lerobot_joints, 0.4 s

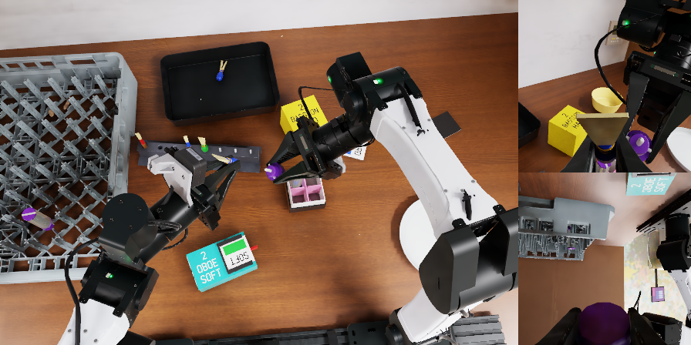R joints 14 101 91 -79 -57 90, 281 -32 241, -20 81 -55, -97 -25 -2, 29. L joints -23 52 32 15 25 -11, 277 44 294, 64 -76 -9, -73 -64 24, 13. Camera 21 11 915, 36 -2 -93, -8 -100 -1
{"right_j1.pos": 14.2, "right_j2.pos": 101.5, "right_j3.pos": 90.6, "right_j4.pos": -78.6, "right_j5.pos": -56.6, "right_j6.pos": 90.3, "right_grip.pos": 31, "left_j1.pos": -22.9, "left_j2.pos": 52.4, "left_j3.pos": 31.7, "left_j4.pos": 15.3, "left_j5.pos": 25.3, "left_j6.pos": -10.8, "left_grip.pos": 14}

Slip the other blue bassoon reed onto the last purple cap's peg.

{"right_j1.pos": 15.0, "right_j2.pos": 100.8, "right_j3.pos": 90.3, "right_j4.pos": -78.9, "right_j5.pos": -60.0, "right_j6.pos": 90.7, "right_grip.pos": 0, "left_j1.pos": -24.5, "left_j2.pos": 52.1, "left_j3.pos": 31.0, "left_j4.pos": 16.1, "left_j5.pos": 23.4, "left_j6.pos": -11.8, "left_grip.pos": 0}
